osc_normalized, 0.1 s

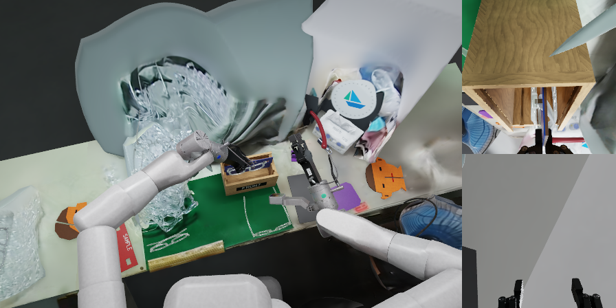R 499 -218 330, 87 35 34, -48 44 76, 58. L 529 -91 128, 10 -64 -76, 99 14 0, 3. Camera 73 -12 1133, 44 -2 -90, -6 -100 -1

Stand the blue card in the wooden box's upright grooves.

[0.000, 0.000, 0.000, 0.000, 0.000, 0.000, -0.65, 0.000, 0.000, -0.016, 0.000, 0.000, 0.000, 1.00]
